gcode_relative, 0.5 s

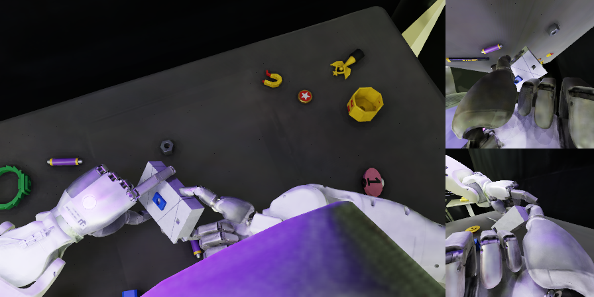R 356 42 135, 62 72 30, 44 -64 63, 67, tips -37 -57 204, -36 -137 202, -14 -76 99, 6 -79 90, 22 -88 79. L 416 70 111, 25 -60 -76, 42 -64 64, 82, tips -56 52 198, -55 147 199, -18 73 100, 1 74 93, 22 80 85. Camera 187 29 789, 35 -14 -93, -37 -93 0

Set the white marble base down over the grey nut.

T1 G91 G1 X0.4 Y0.0 Z0.6 A0.0 B0.0 C0.0 S24.9
T2 G91 G1 X0.8 Y-2.6 Z-3.7 A0.0 B0.0 C0.0 S41.9
T2 M100 (thumb) 2.3 5.9 0.6
T2 M100 (index) 2.3 -5.1 0.7
